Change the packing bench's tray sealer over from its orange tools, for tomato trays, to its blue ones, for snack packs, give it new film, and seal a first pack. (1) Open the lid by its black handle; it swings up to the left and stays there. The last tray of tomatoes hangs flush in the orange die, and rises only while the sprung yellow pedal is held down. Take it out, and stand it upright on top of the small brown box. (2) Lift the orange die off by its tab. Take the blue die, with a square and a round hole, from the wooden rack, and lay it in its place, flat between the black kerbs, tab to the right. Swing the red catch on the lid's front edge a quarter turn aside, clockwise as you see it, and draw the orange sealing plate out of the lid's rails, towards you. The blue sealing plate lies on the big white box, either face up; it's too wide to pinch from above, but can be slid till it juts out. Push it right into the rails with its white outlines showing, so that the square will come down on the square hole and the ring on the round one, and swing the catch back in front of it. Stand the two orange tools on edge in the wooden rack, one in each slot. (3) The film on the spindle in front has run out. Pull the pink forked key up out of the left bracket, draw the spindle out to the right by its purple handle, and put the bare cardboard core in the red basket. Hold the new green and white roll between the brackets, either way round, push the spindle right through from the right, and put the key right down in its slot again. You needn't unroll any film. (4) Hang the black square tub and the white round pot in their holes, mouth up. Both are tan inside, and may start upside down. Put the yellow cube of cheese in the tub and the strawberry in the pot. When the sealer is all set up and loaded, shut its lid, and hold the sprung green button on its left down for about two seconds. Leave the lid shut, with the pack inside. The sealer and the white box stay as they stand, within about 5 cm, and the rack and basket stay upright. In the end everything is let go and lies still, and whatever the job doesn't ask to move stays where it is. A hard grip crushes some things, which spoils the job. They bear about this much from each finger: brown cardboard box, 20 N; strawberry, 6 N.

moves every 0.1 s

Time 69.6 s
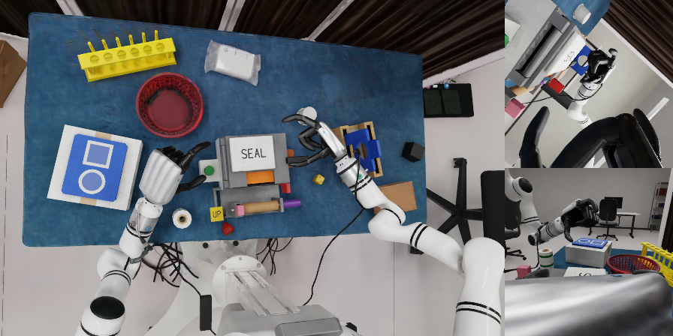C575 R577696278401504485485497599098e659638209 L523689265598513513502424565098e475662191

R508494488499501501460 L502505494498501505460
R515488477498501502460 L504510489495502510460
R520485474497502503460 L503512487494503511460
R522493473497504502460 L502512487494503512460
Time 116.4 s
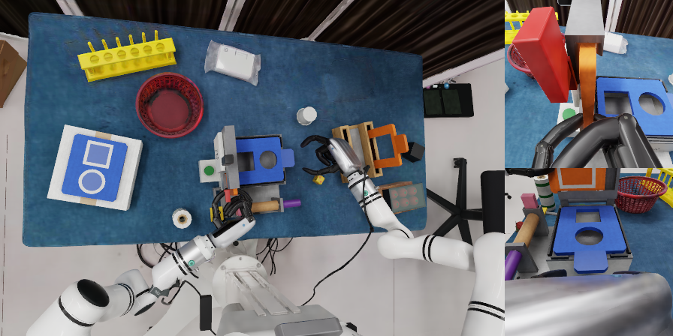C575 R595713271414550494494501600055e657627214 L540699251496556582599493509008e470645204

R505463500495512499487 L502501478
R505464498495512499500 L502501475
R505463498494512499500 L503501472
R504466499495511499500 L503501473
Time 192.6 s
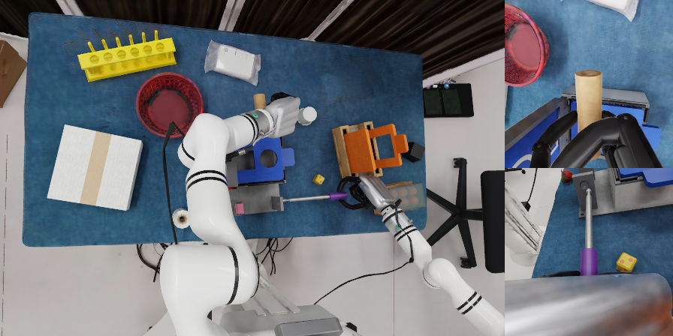C575 R625722245426565484494517598019e682637165 L557691294479598497597521513025e518602225

L478498524497484494490
L482498520499488497490
L481500517499488497490
L477501520498484494490
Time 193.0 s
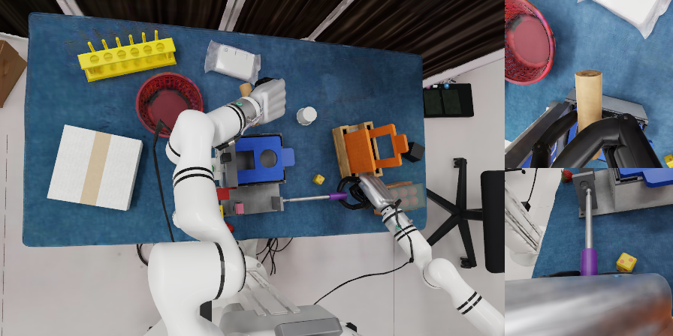C575 R625722245426565484494517598019e682637165 L550692301487599490594516530025e514604226

L466504522498480494490
L466505518498481494490
L479502511499488496490
L477503509500488496490
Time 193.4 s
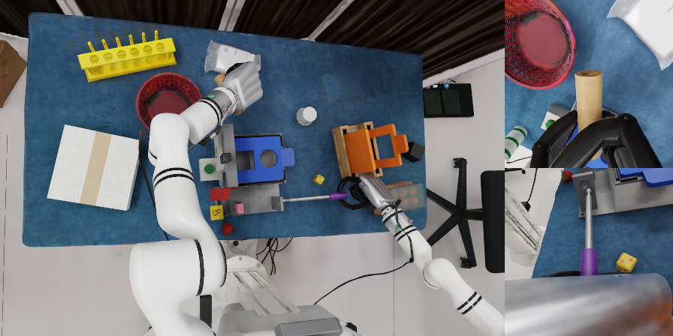C575 R625722245426565484494517598019e682637165 L539694306496599485586511550025e509606227

L472506508500485494490
L473506507499487496490
L475506504499488496490
L472508502500486495490
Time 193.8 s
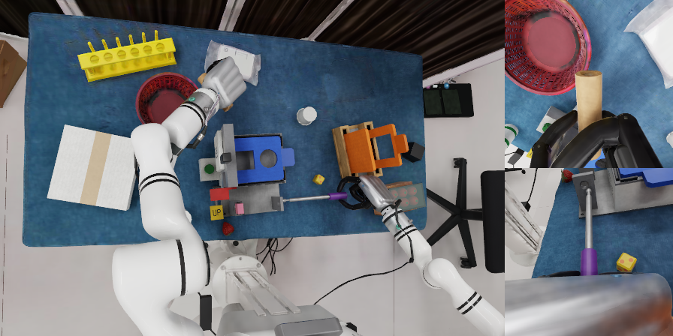C575 R625722245426565484494517598019e682637165 L531697308503599484579507561025e505607227

L469509501499486496490
L471509500499486496490
L472509500500487495490
L470512497499487495490
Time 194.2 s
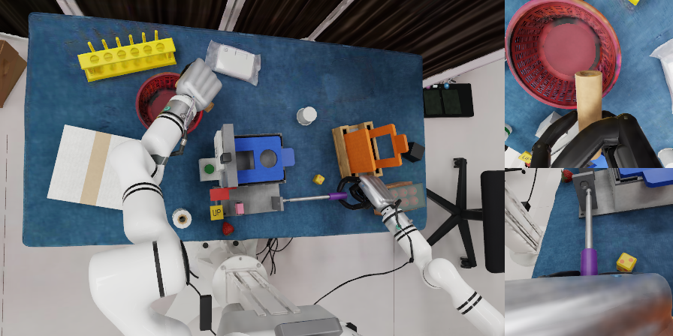C575 R625722245426565484494517598019e682637165 L518704306513598484565504576025e498609226

L480506499500491497490
L486502500500493498490
L485502501501493498490
L483504500500493498490
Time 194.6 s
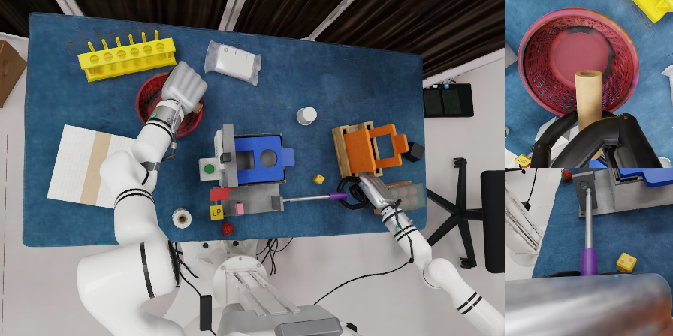C575 R625722245426565484494517598019e682637165 L513706305516597485558503581025e496610226

L486503500500494498490
L490502501500496498490
L491501501500496498490
L492500502501497499490
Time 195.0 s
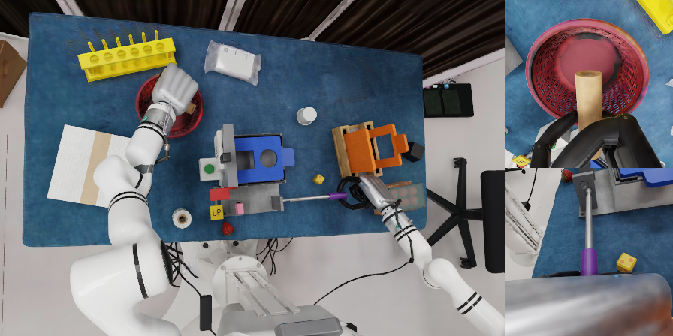C575 R625722245426565484494517598019e682637165 L508708305520597485553502585025e494611225

L493500502501497499490
L493501501501497499490
L493502501500497499490
L495500501
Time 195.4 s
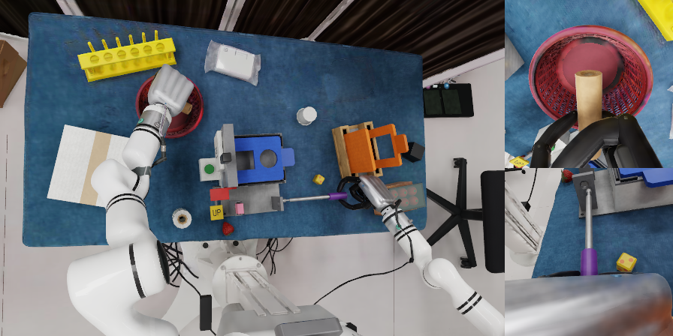C575 R625722245426565484494517598019e682637165 L506709304522597486550501587025e493612225

L497498502
L498498502
L498497503
L498497503
L498497503
L498498502
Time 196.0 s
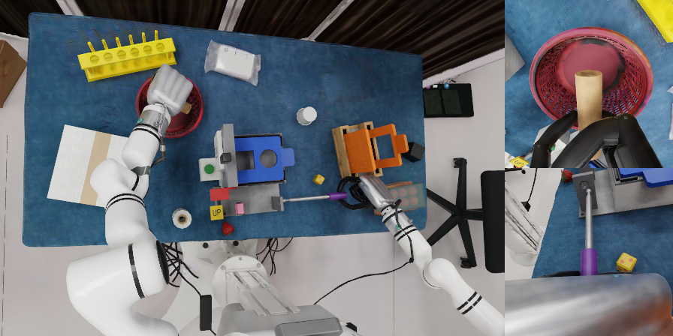C575 R625722245426565484494517598019e682637165 L506709305522597486549501587025e492612225

L499499501
L499499501
hold
hold
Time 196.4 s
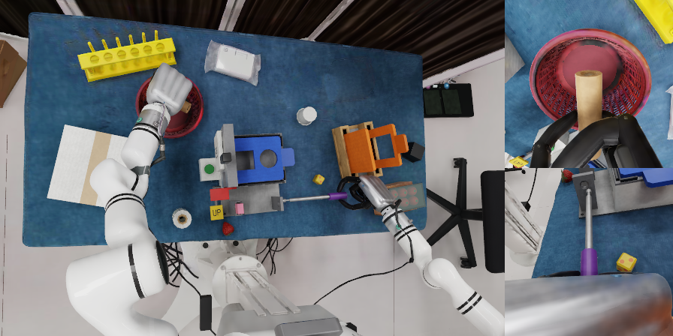C575 R625722245426565484494517598019e682637165 L505709305522597486549501587025e492613225

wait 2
R500500499 L499515499
R500500498500499501490 L498528498501500500490
R501500498 L500526494
R501500499500500502490 L502521496
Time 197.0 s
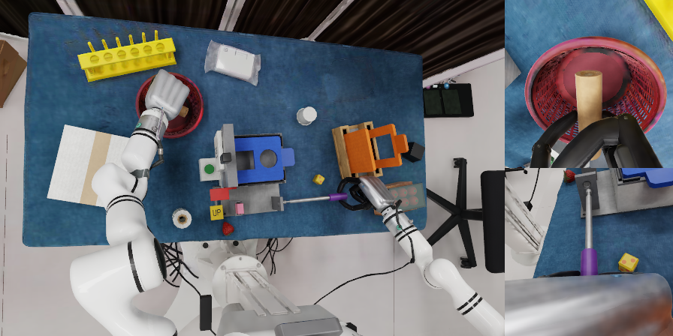C575 R625722244425564484493517598019e682638163 L504716304522597487549501587025e492620225

R500500498 L502518501
L502521498
L502514498
L502510499
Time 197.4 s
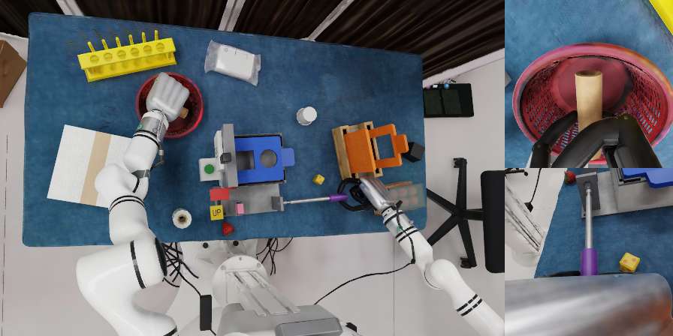C575 R625722244425564484493517598019e682639162 L505722305522597488549500587025e492626224

L501510500
L501511498
L501510498
L501508499
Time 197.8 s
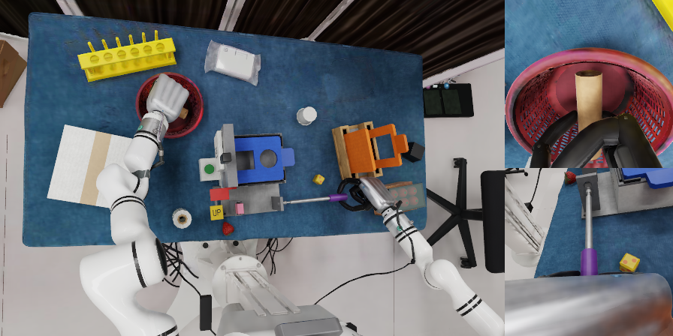C575 R625722244424563484493517598019e682639162 L505725305522597488549500587025e492630223

L501509498
L501509498
L501508498
L501505499500500500527
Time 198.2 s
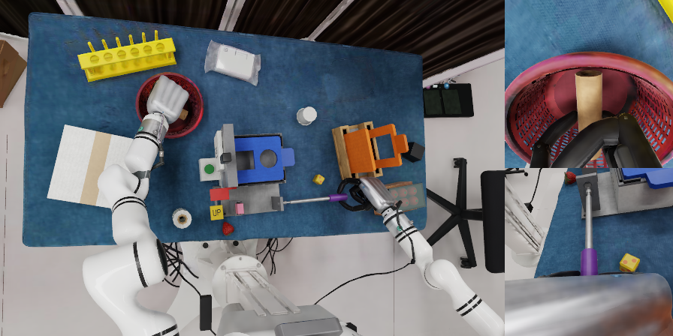C575 R625722244424563484493517598019e682639162 L505728305522597488549500587025e492633223

L501502499500500500527
L500501499500500500518
L501501499500500500506
hold
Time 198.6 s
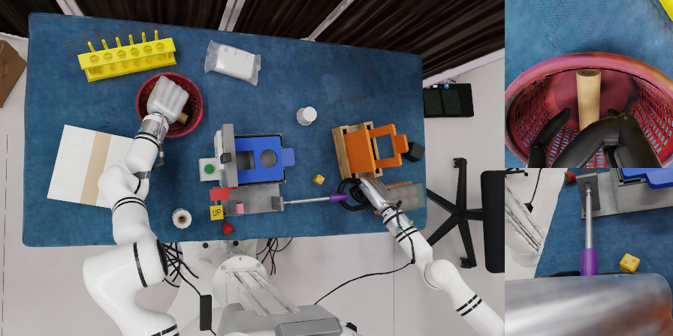C575 R625722244424563484493517598019e682639162 L505728304522597488549500587042e492633222

hold
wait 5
R499499500 L500485500
R499499500500500501490 L500470500
R499500499 L499457505
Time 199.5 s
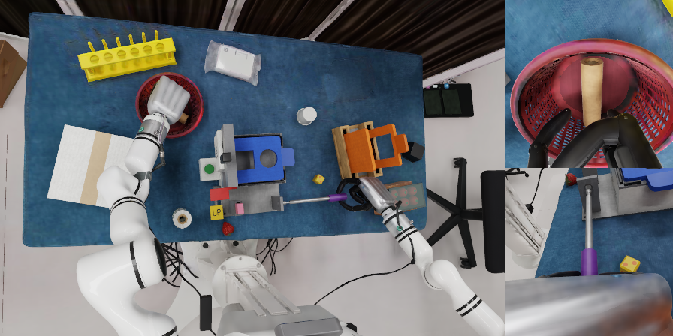C575 R625721244424563484493517598019e682639162 L505722303522597487549501587042e491625224

L499470505
R499501500 L499473498504503501500
R497500500 L499471489506507503500
R497500500 L499474494506505502500
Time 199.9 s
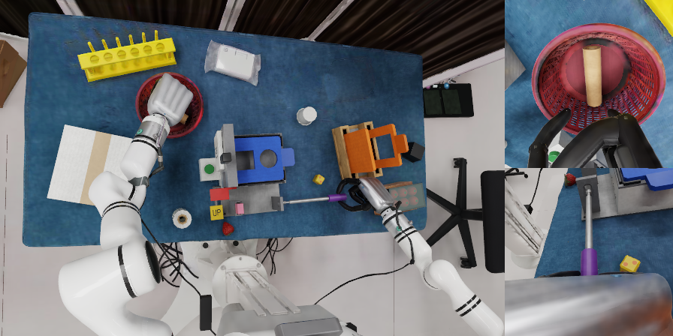C575 R625722244424563484493517598019e682639162 L506712301519598490553498584042e490615224

R496500500 L499486491509507503500
R497500500 L500496483512511504500
R496500499 L499500474512512504528
R496500499 L500501471513512505528
